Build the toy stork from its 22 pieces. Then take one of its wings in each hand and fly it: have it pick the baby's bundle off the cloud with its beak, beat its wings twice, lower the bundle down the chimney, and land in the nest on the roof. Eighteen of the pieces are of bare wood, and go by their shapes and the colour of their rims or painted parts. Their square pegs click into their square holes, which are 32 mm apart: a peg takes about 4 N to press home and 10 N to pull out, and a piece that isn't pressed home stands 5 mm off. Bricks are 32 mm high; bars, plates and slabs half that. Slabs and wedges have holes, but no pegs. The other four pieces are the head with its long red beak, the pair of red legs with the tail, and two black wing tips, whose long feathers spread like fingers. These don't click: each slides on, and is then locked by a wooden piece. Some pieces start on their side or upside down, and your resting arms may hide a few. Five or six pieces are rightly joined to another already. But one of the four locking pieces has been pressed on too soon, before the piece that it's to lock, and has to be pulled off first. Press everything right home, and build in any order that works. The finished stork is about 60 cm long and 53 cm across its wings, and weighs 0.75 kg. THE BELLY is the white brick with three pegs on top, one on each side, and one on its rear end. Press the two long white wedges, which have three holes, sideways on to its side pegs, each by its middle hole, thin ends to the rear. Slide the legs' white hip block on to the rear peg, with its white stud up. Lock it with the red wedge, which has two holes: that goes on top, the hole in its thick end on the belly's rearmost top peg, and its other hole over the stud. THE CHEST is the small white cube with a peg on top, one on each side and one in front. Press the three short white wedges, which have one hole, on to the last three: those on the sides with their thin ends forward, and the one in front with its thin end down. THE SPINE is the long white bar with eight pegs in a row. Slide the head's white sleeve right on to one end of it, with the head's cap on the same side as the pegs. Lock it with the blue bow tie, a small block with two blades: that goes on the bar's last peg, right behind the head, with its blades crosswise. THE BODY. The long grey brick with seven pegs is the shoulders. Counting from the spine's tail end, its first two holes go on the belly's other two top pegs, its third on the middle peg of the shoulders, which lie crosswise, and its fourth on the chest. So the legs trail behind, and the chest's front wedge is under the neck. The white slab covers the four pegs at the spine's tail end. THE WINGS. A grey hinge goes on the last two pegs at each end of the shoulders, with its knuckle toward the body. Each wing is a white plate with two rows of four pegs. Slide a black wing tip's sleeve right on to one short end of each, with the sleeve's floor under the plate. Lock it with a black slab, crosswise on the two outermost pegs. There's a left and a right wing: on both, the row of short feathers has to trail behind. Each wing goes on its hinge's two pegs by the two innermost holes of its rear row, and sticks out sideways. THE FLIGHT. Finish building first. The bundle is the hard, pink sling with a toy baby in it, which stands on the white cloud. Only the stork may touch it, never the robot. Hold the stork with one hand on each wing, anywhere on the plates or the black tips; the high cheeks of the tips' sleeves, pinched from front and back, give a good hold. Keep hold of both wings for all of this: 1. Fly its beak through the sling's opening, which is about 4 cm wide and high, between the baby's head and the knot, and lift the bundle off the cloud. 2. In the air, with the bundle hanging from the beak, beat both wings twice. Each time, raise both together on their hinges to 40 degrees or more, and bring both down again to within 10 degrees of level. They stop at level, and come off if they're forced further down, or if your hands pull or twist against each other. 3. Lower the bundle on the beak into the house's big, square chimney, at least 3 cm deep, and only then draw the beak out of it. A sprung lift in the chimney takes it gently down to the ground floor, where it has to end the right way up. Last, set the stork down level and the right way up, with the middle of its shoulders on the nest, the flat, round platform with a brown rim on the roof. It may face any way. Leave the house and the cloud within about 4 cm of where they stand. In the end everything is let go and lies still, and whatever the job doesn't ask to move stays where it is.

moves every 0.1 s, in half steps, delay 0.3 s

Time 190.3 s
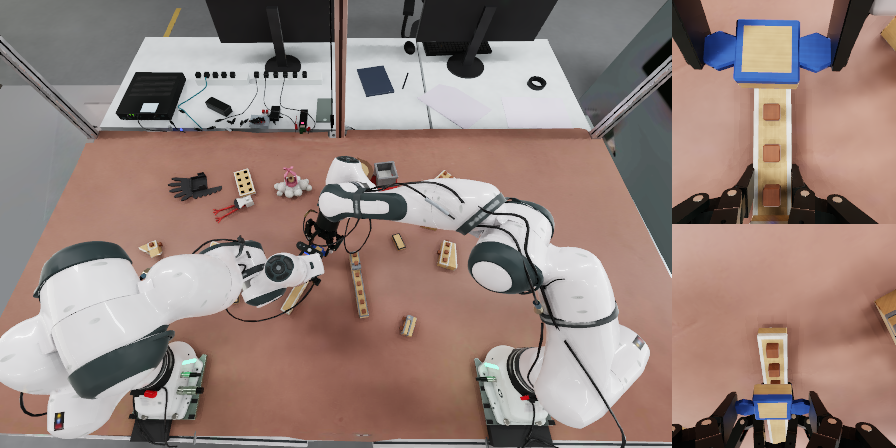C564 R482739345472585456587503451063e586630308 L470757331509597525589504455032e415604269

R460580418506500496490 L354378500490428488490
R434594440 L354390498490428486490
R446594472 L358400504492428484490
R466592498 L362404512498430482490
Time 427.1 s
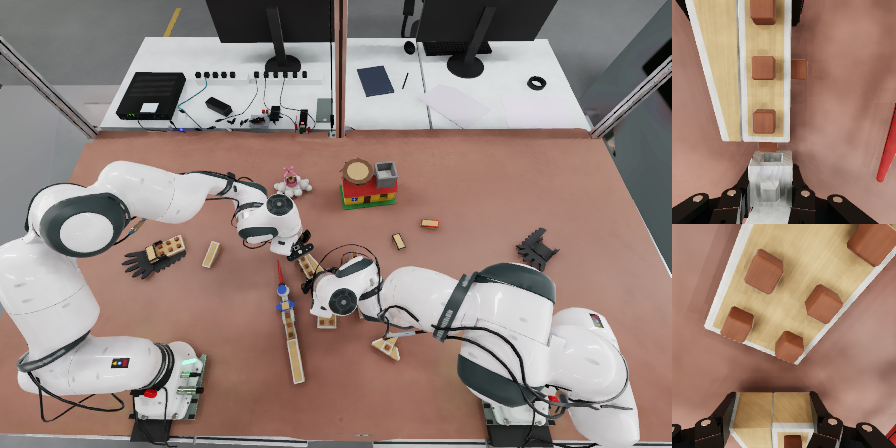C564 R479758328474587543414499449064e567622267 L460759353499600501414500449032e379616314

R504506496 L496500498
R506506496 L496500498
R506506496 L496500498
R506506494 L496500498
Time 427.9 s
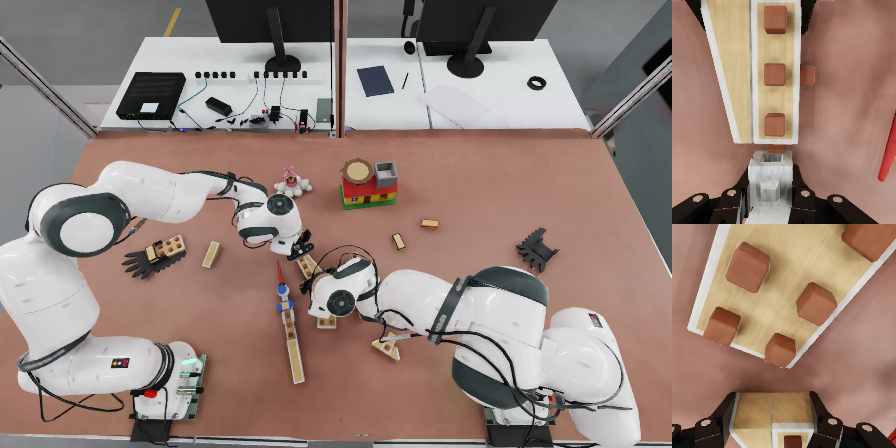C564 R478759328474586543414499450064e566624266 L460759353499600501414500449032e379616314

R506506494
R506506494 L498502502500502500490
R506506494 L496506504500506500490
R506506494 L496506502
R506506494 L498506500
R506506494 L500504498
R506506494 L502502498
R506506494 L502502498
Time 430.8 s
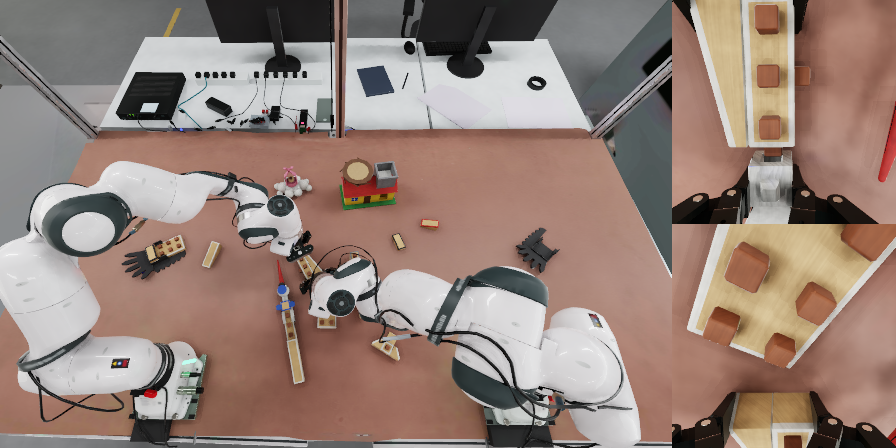C564 R478759328474586543413499450064e566624266 L460759353499600501412500452032e379616315

R506506494 L504500488
R506506494 L506500486
R506506494 L506500484
R506506494 L508500482
R506506494 L506500482
R506506494 L506500482
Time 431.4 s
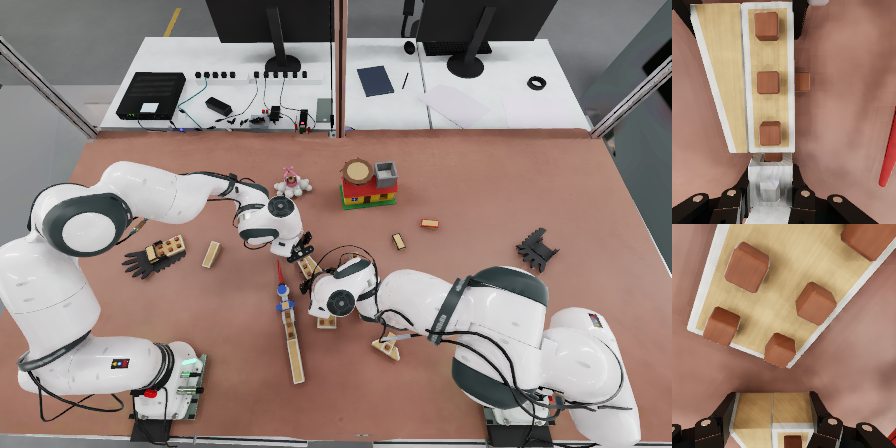C564 R478759328474586543413499450064e566624266 L460760352499600501412500452032e380616314

R506506494 L506500482
R506506494 L506500482
R506506494 L506500482
R506506494 L506500482
R506506494 L506500484
R506506494 L506500486
R506506494 L506500490
R506506494 L504500494
R506506494
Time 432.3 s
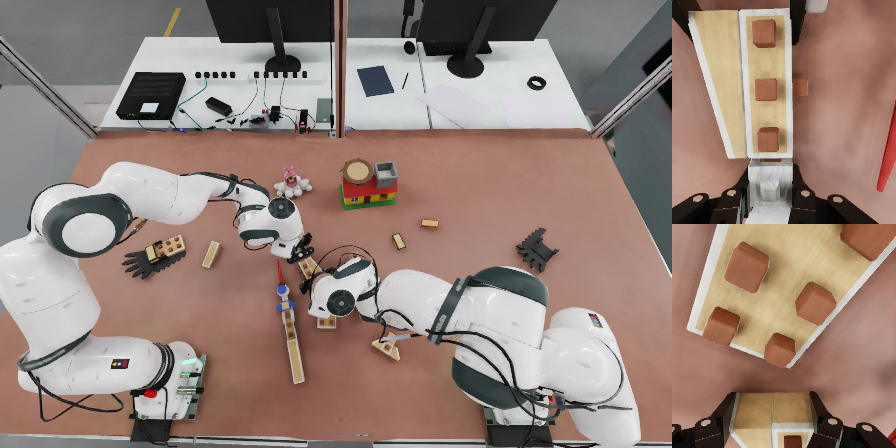C564 R478759328474586543413499450064e566624266 L460760351499600501412500452032e380616314

R506506494
R506506494
R502502502500500500490 L504500496498500498490
R498498508 L506502492496500498490
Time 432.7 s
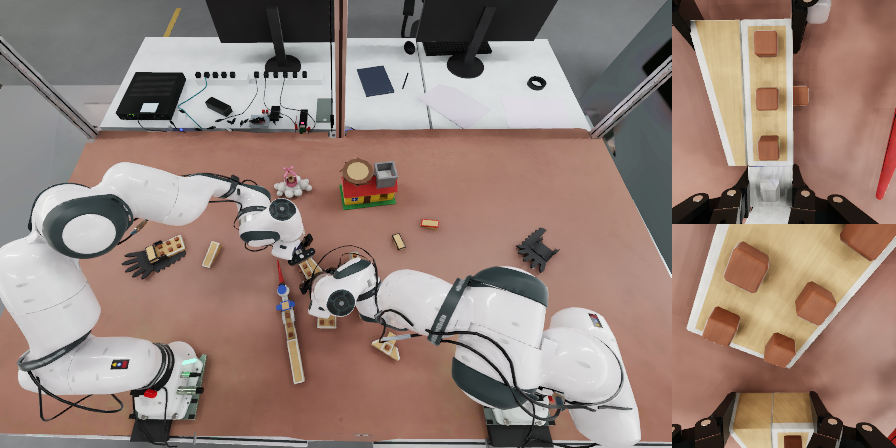C564 R478759328474586543413499450064e566624266 L461760350499600501412500452032e381616314

R498496508502502500490 L506502492
R496494512 L510504488494500496490
R494494516 L512504482494500496490
R494494516 L512504484494500496490
R494494516 L512504484494500496490
R494494516 L512504484494500496490
R494494516 L512504484494500496490
R496496512 L508504488494500496490
R498498508 L506502494496500498490
R500498502 L502502498
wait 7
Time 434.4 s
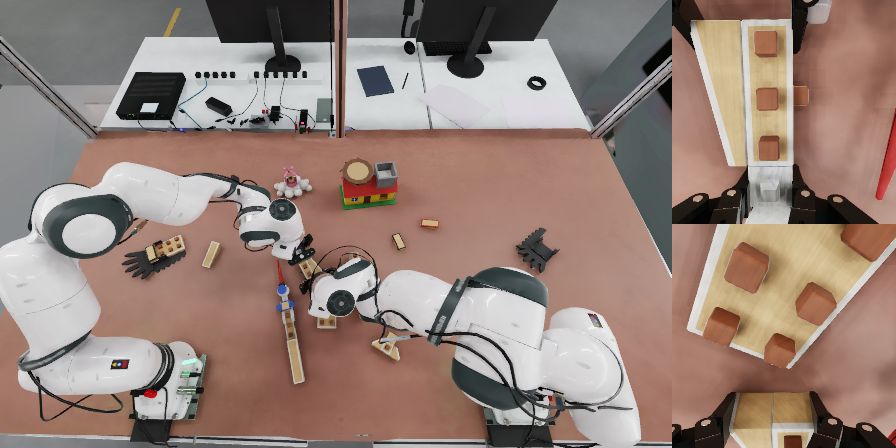C564 R478759328474586544413499450064e566624266 L461760350499600501413500452032e380616314

hold
hold
hold
R500500504
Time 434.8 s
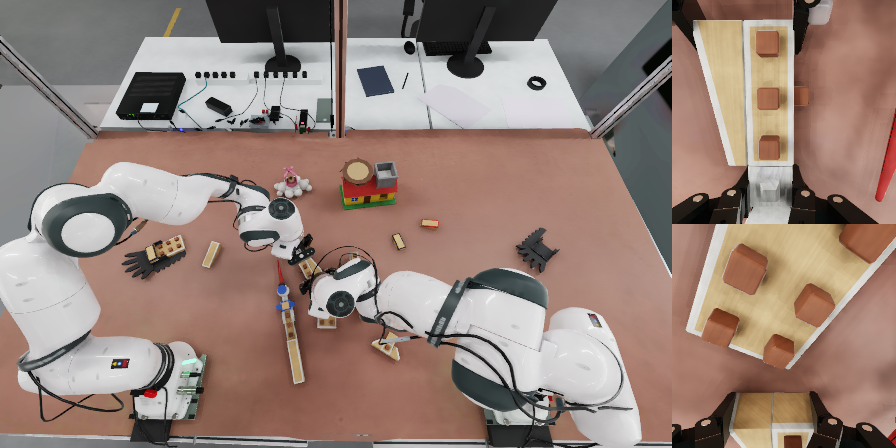C564 R478759328474586544413500450064e566624265 L461760350500600500413500451032e380616314

R500500504500500500520 L502500502500500500518
R500500504500500500520 L502500502500500500518
R500500504500500500520 L502500502500500500518
R498498504500498500513 L500500506502500500513
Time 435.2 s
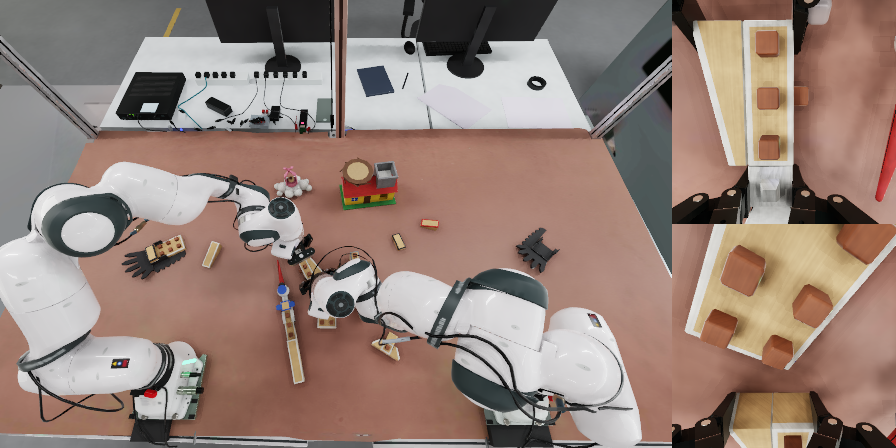C564 R478759328474586544413499451064e566624265 L461760350500600500413500452032e380616315

R496490504 L492498516
R492486506 L490494520
R492486504 L488494520
R496488504 L488494518
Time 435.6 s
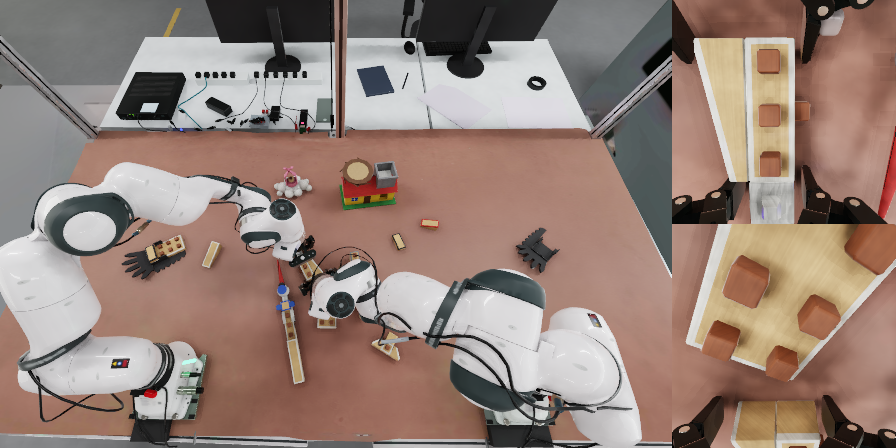C564 R479761328475586544413500451083e565625265 L463761347501600498412500452050e380617315

R500492502 L490494514
R502494500 L492494508
R502496496 L494494504
R502496496 L496494502
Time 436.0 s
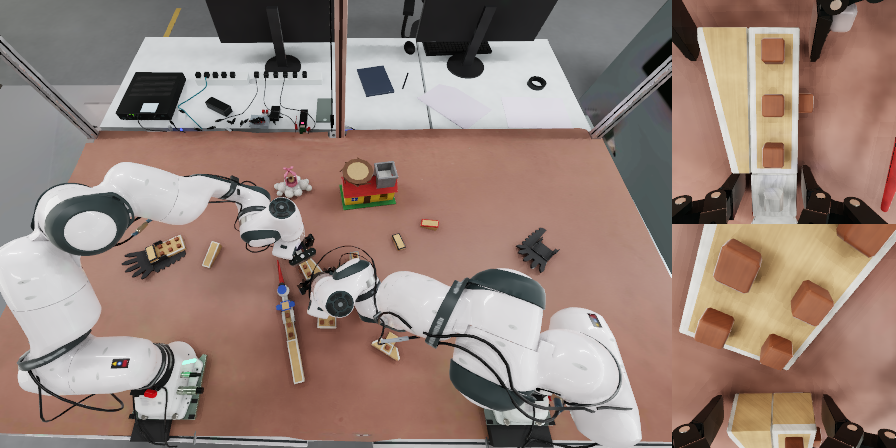C564 R477760329475586544413499451083e565625266 L462761349501600498413500451050e380617315

R506486488 L494484500
R510476480 L494474496
R520452470500502500500 L496448494
R532432460 L496424488
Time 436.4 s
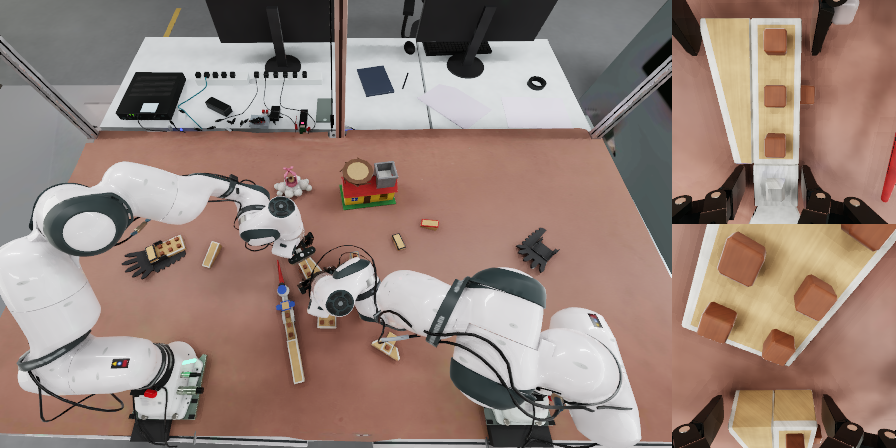C564 R477759329474586544413499451083e565625266 L462760350501600499413500451050e380617315

R558408470494514504500 L492422484
R580392482490526508500 L486430482496498504500
R616386510480546516500 L482456482496498504500
R642386532472560522500 L484478478494498504500
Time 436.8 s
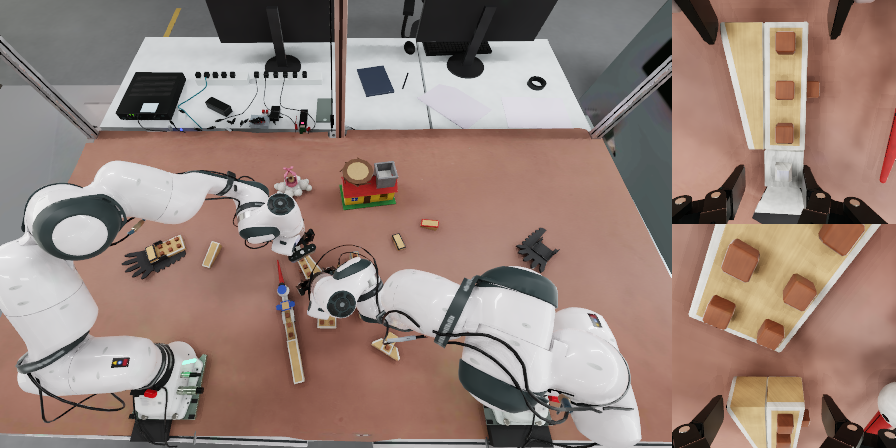C564 R477753327472586544414498449083e569619265 L463753352502600502412502452050e379614312

R668402552462574528494 L488494478492498502500
R680418560458582532494 L492500478490496502500
R684436558454588534474 L494500480490496502500
R680450552452592536479 L496500480492498500500
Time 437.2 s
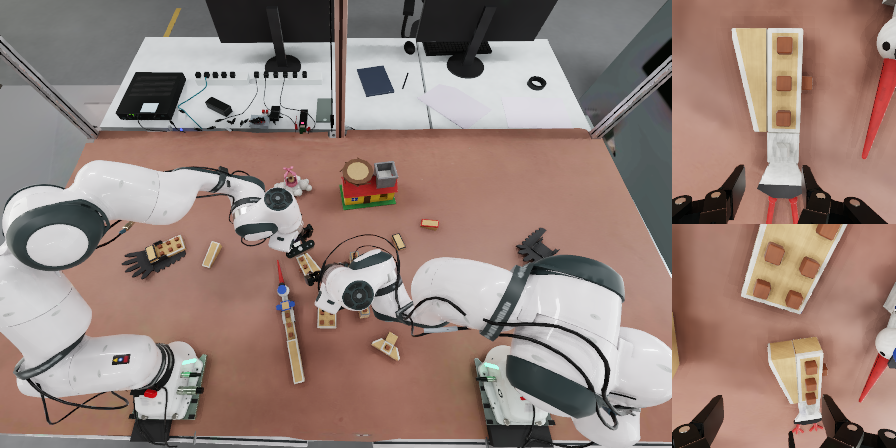C564 R489736330473587542407487466083e583606266 L462746352500600504412502452050e377609307

R676464550452592536475 L498498484494498500500
R674472552454592534491 L498500490
R672484556456592532495 L498500494
R672492558456592530500
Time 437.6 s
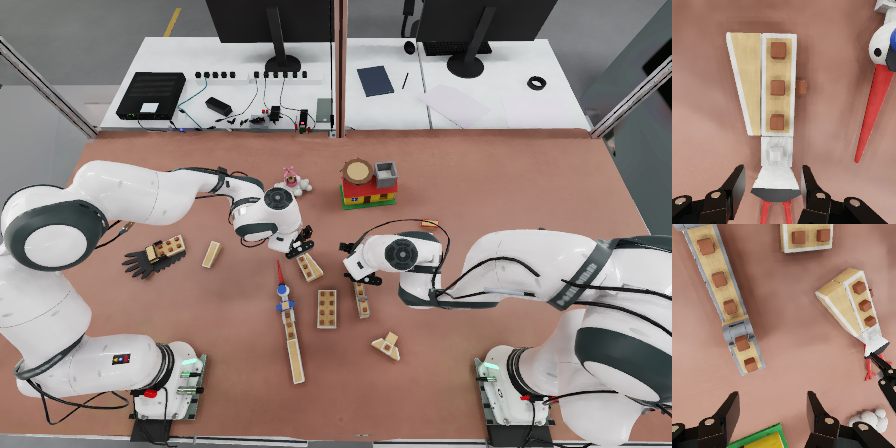C564 R515726343475590535406469513058e603595270 L461746351500600502413501451050e377609307

R670506558456592526500
R666516558454592524500
R662528558454594522500
R660538562456594522500
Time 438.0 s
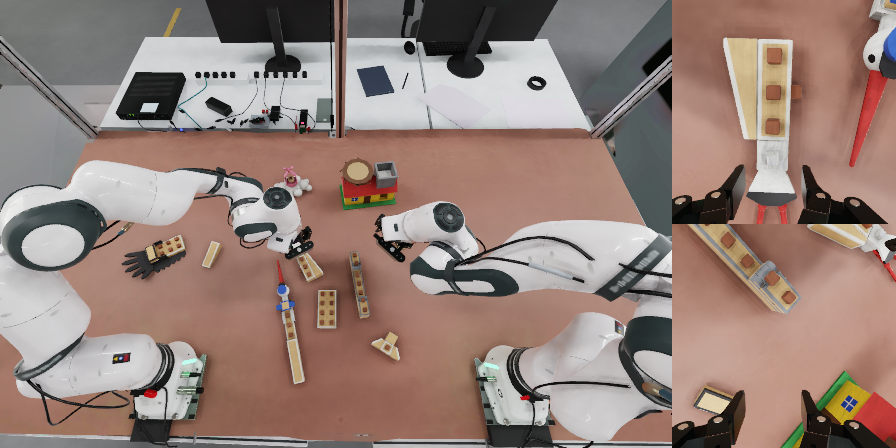C564 R541723355475593527429463560051e615591270 L461746350500600500413500451050e376608307

R656552568456594520500
R648562574458592518500
R634586576460588514500
R624606578460584510500
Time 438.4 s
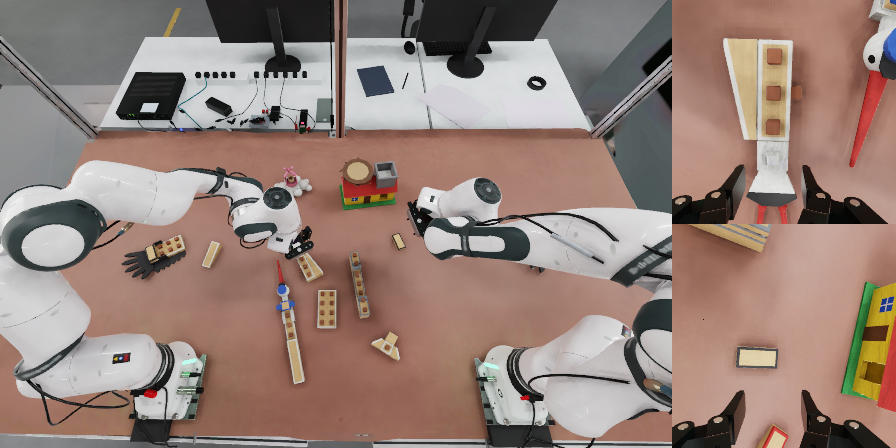C564 R567726364475595519468474591051e620591271 L461746350500600500413500451050e376608307

R592606566468570506500
R566600556474556504500
R530570540482538502500
R506542526488526502500
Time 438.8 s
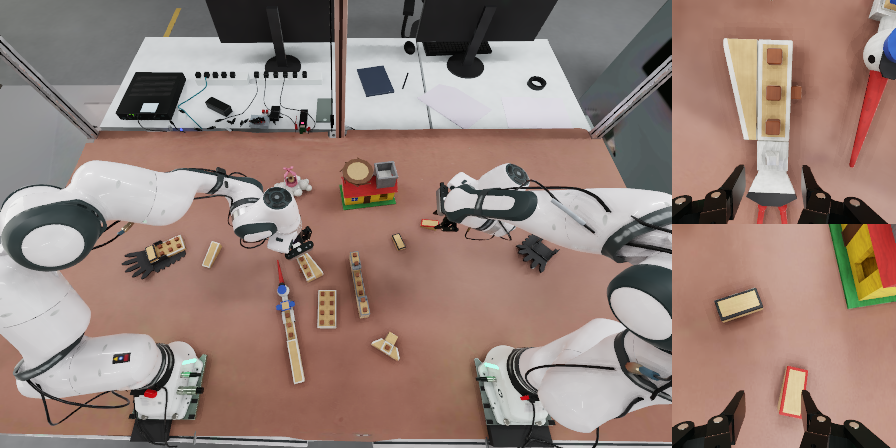C564 R590735373474596511508491599051e619593279 L461746350500600500413500451050e376608307

R492520516494518504500
R488506510496514506500
R488504506496512506500
R488504504496512506500
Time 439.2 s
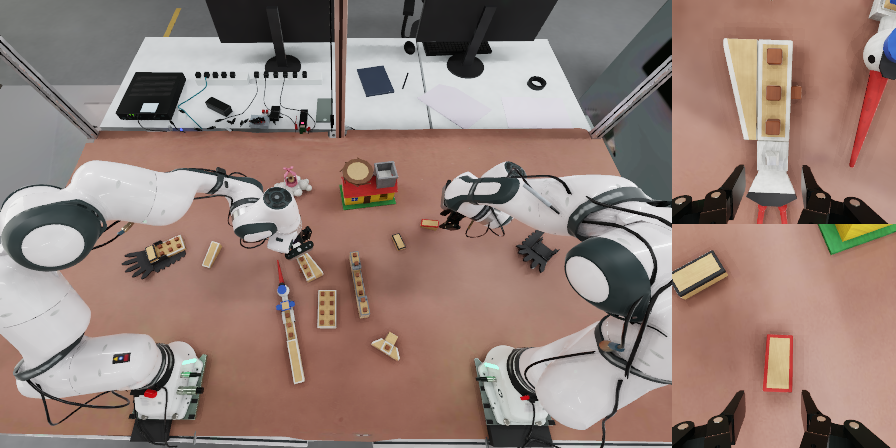C564 R597745378477597507522498597051e614599289 L461746350500600500413500451050e376608307

R492506506498510504500
R496506504498506502500
R500508504
R502508502
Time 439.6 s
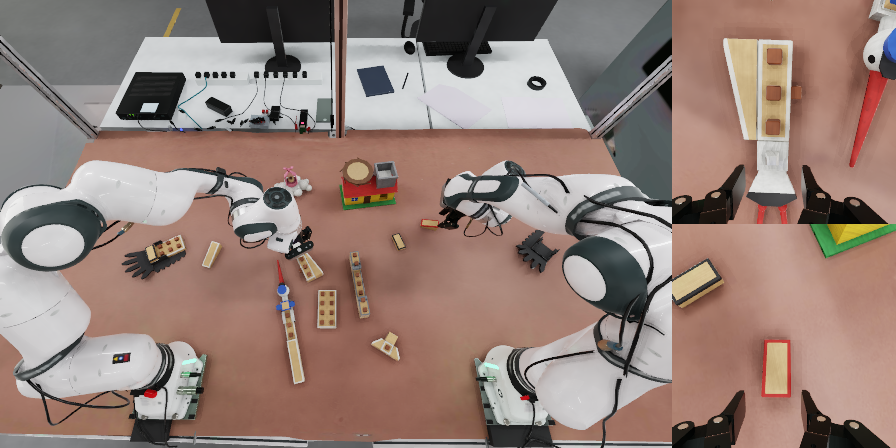C564 R596744378475597507526500597051e614599290 L461746350500600500413500451050e376608307

R502506502
hold
hold
hold
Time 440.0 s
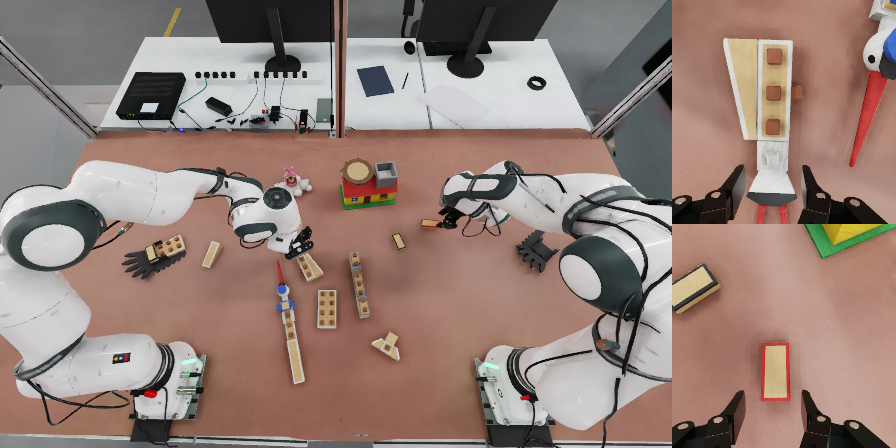C564 R596745379474596507528501596051e613600291 L461746350500600500413500451050e376608307

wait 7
R496518500
R490538502500496498500
R486556504
R484572506
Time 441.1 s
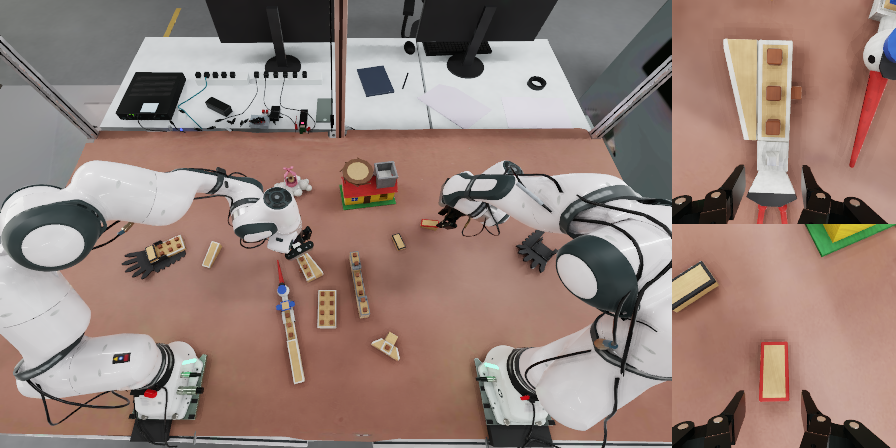C564 R596746379475597507528501596051e612600291 L461746350500600500413500451050e377608307

R488570512
R494564516
R500544516
R504526516
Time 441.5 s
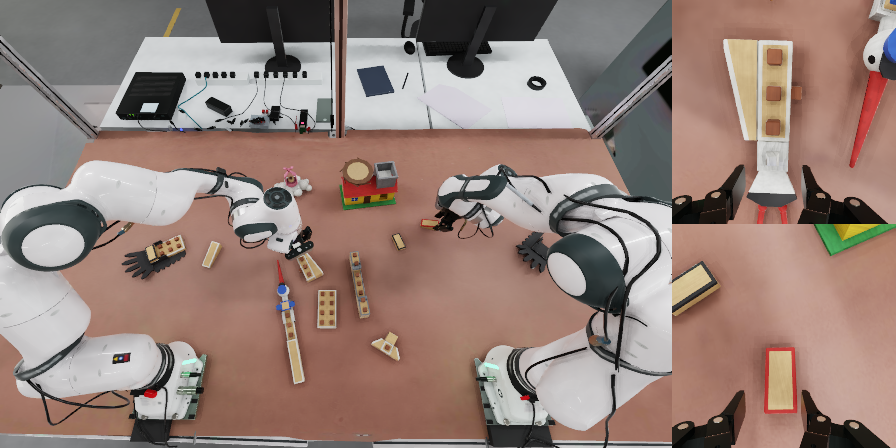C564 R593751378474596505528502596051e610602294 L461746350500600500413500451050e377608307

R504514514
R504506512
R504506508
R504506506
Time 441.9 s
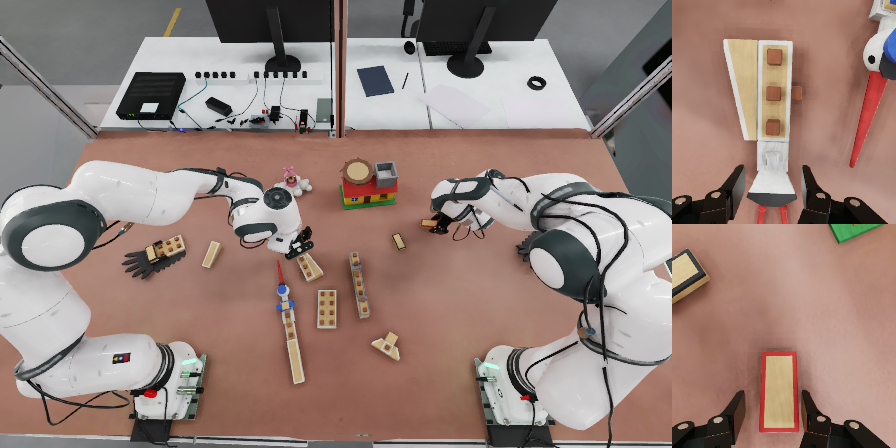C564 R592757379476597505527502596051e607606298 L461746350500600500413500451050e377608307

R504506502
R502506502
R500504500
hold
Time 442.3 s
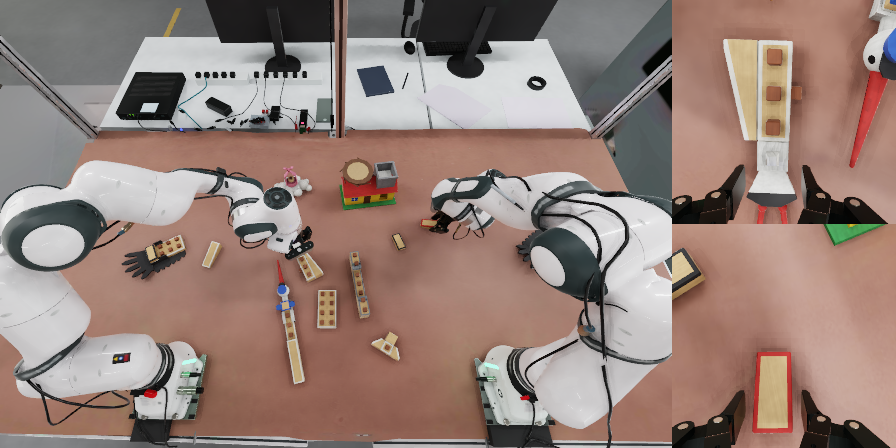C564 R593757380475597506527501596051e607606298 L461746350500600500413500451050e377608307

hold
hold
hold
hold
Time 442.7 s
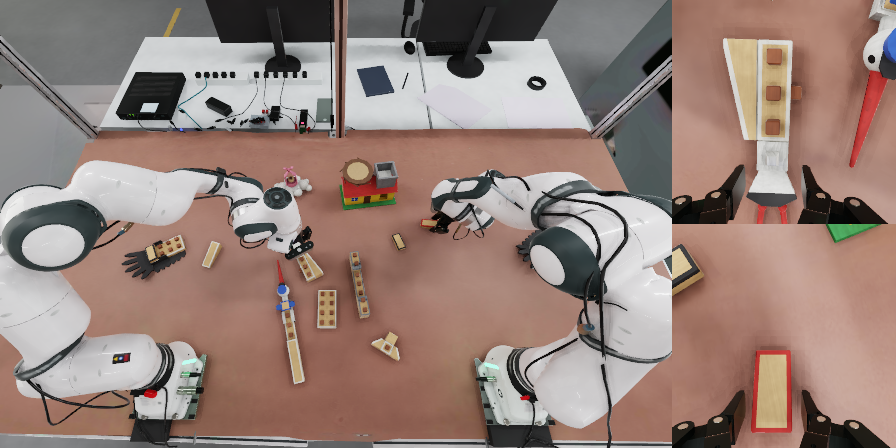C564 R593758380475597506526500597051e607607299 L461746350500600500413500451050e377608307

R500500500500500500460
R500500500500500500460
R500500500500500500460
R500500500500500500467
R500500500500500500468
R500500500500500500468
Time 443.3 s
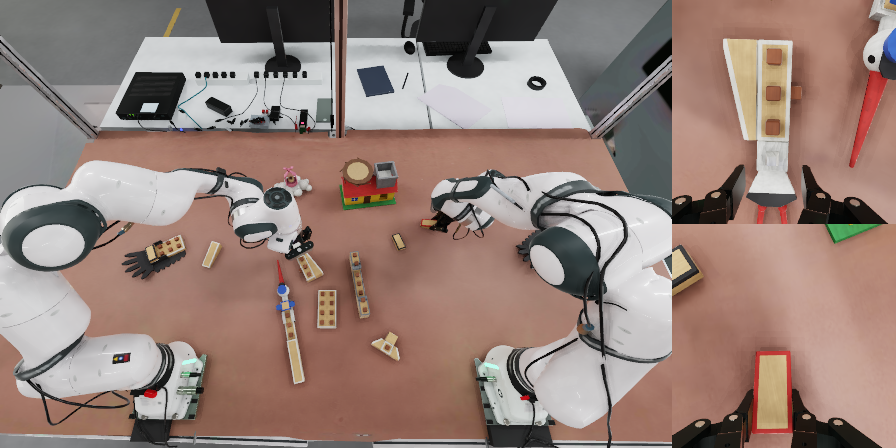C564 R593758380475597506526500596033e607607299 L461746350500600500413500451050e377608307

R500500500500500500468
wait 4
R500486500 L482488502
R500472500 L464476504500496500500
R492446496500502500490 L420448508500492500500
R482420492498504498490 L378422508500490500500
R440410472496512498490 L336406506500490500500
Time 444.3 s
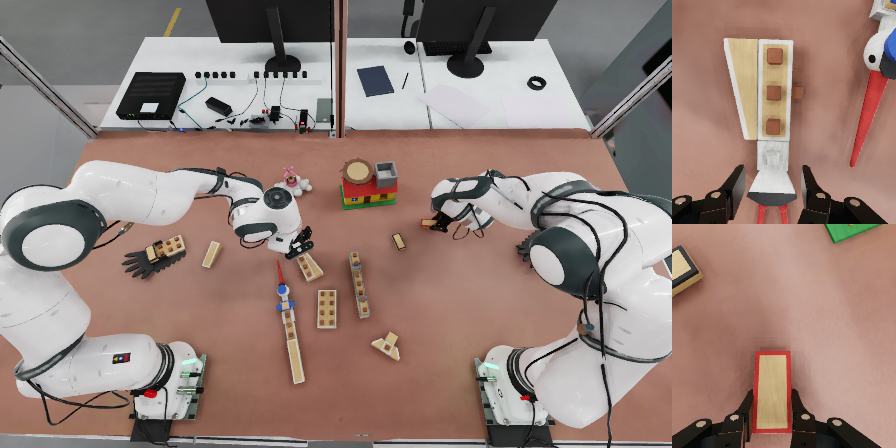C564 R593757380475597506526500596032e607607298 L461746350500600500413500451050e376608306

R400410452494518500490 L308404504504488504500
R362426430494524500490 L322418500506490508500
R398452434494518498490 L338452492508492514500
R396464434496520496490 L334468492508492518500e682456280
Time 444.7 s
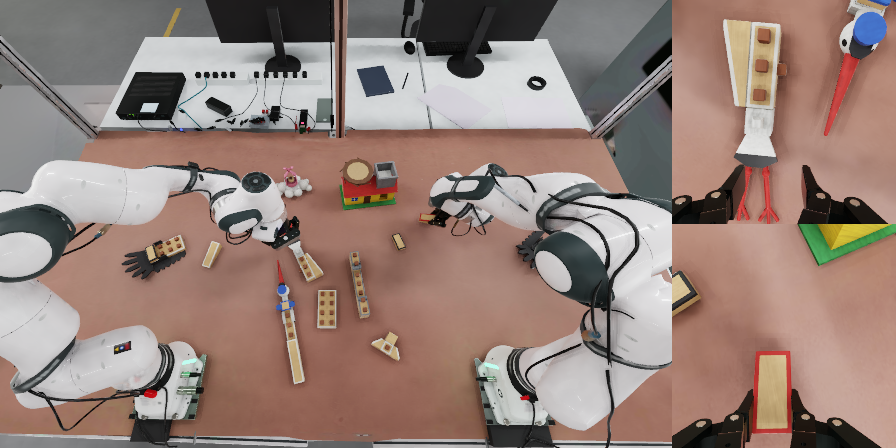C564 R588750383476597509530499596032e607604295 L450735354505600497417502445050e370602298

R448478454498516494490 L366492492510494520500e672478328
R428476454498520494490 L350480502512492520500e646494346
R400470448498526494490 L340452514512490516500
R366466440498530496490 L356450512508492512500
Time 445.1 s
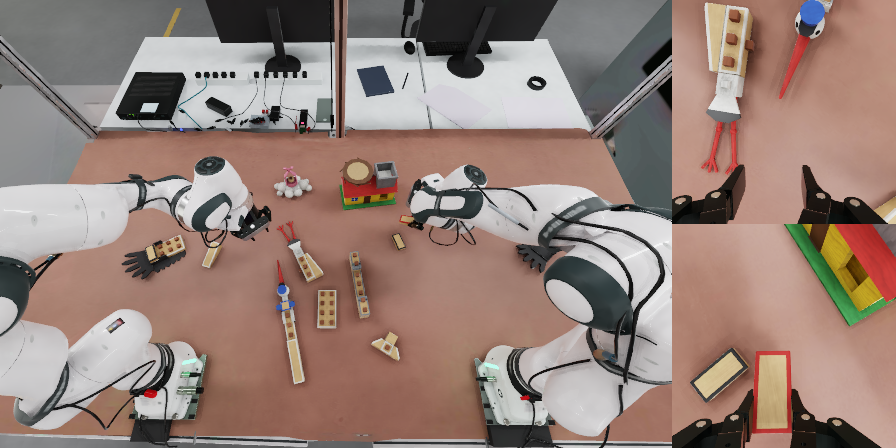C564 R567743375475597509538501592032e604601287 L430725354508600495420504440050e373591275

R342462436500532496490 L378462504504492508500
R334464440500532496490 L426484492
R338468446500534496490 L462500484
R342478456502534496490 L484506480
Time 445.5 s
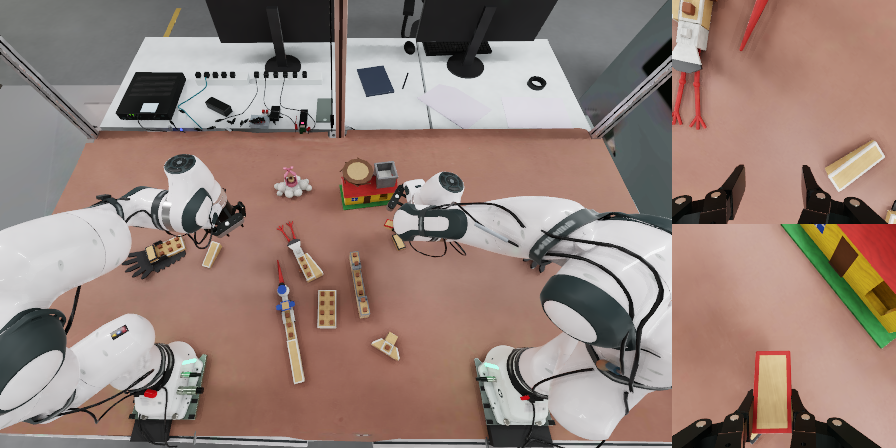C564 R550741368478597511549502587032e600600282 L410720357502600500423502436050e388590259

R344486462500534494490 L490506480
R344494464500534492490 L490504480
R340496466500534492490 L490504480
R338498468502536492490 L488504484
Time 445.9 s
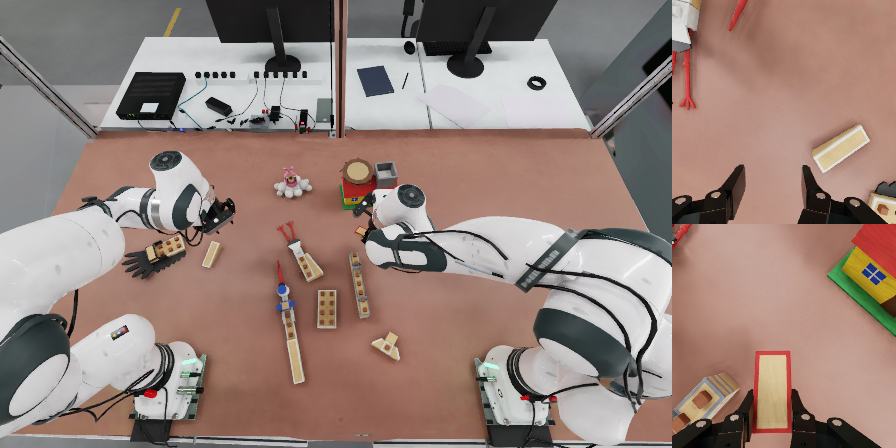C564 R522736357478597514563503578032e592602275 L404718358501600501424501435050e389590256

R336498470504536492490 L488500488
R338500472506536490490 L492498494
R338504476506534490490 L496496498
R364516486508530492490
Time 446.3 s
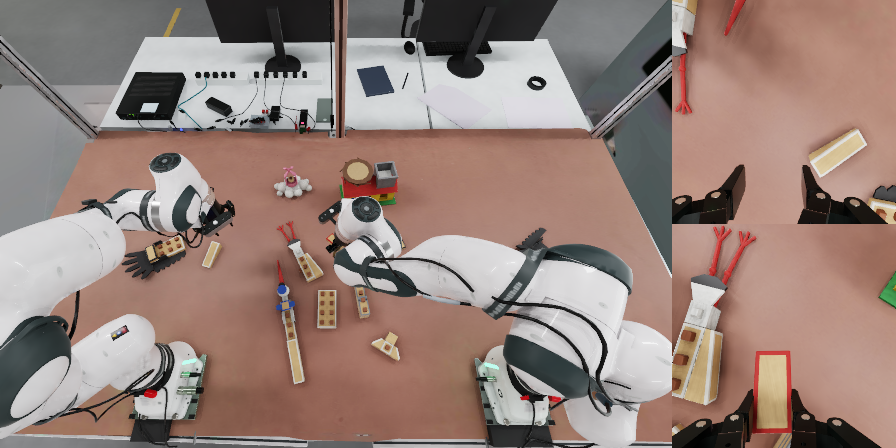C564 R499734349480597515573505568032e582607270 L404719357501600500424501435050e390590256

R388530498508526492490
R438548514508518492490
R474558526508514490490
R498550528506510492490
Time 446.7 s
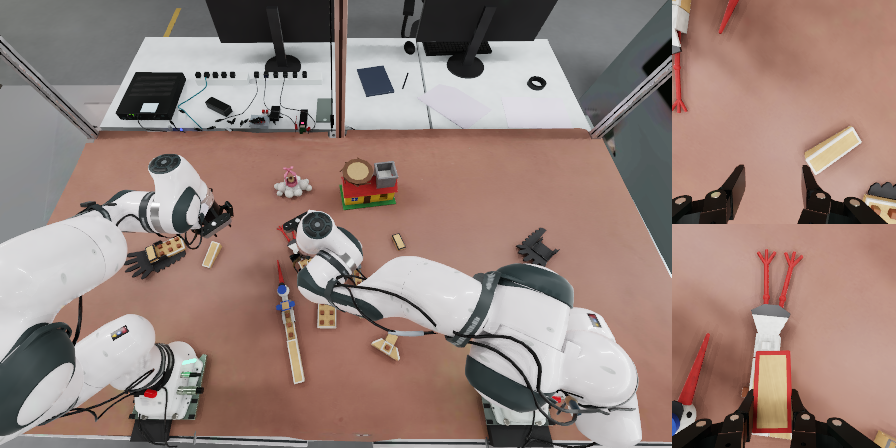C564 R473734340482597517583506556032e570618266 L402719356500600500424500435050e391591254

R506536526506508492490 L502502500
R508514524504508496490 L504502500
R506500522504506498490 L504502500
R504492520504506498490 L504502500
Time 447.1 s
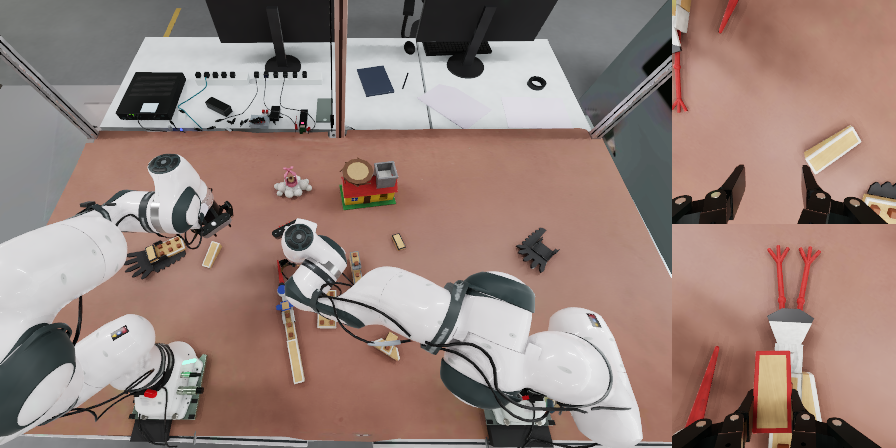C564 R465744339485597519586503552032e563629265 L402719356500600500424500435050e391591253

R504492518504506498490 L504502500
R504492518504506498490 L502502500
R506494516504506498490 L502502502
R506494516504506498490
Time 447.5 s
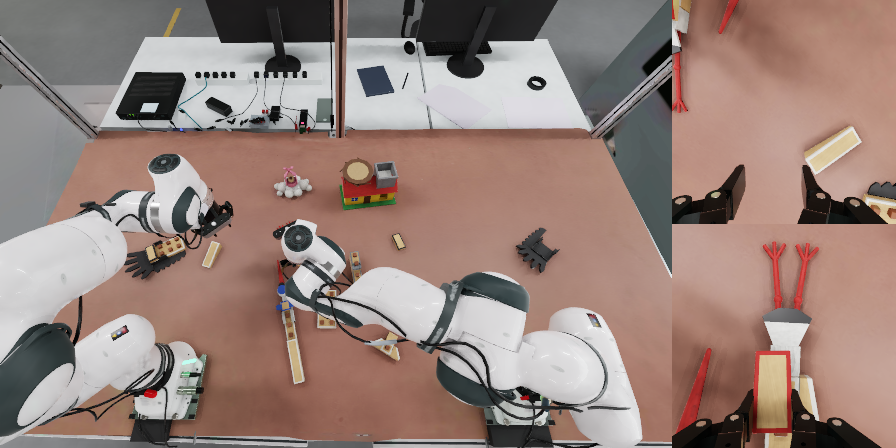C564 R465746340486597520586502551032e562630266 L402719356500600500424500435050e391591253

R506496510
R504498504
hold
hold
